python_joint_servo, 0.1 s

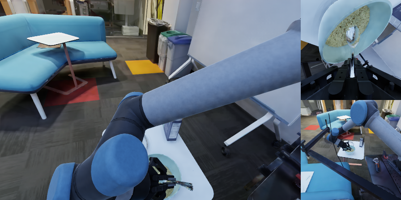R joints -131 -29 66 -72 -115 23, 347 440 103, -17 -84 -51, 70 -47 54, 7. Camera 228 639 543, 65 -49 -59, -53 -84 11
arm.servo_j([-2.290, -0.499, 1.145, -1.248, -2.009, 0.393])
arm.gripper.move(0.007)

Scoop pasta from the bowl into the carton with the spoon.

arm.servo_j([-2.259, -0.348, 0.858, -1.021, -1.999, 0.475])
arm.gripper.move(0.000)
